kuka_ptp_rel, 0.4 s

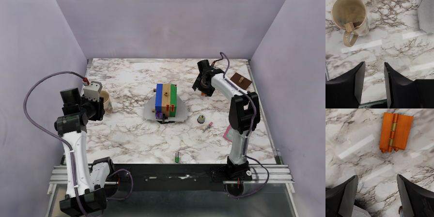R joints 16 117 94 -43 15 43, 456 -195 73, 45 -14 -88, -47 -87 -10, 66. L joints 15 52 64 -57 19 19, 234 324 240, 74 -14 -66, -20 -98 -1, 31. Camera -162 46 951, 50 -1 -87, -1 -100 1

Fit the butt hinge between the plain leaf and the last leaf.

R: PTP_REL {A1 -0.29, A2 1.40, A3 0.71, A4 -1.53, A5 2.61, A6 2.13}
R: GRIP(66.6)
L: GRIP(31.4)
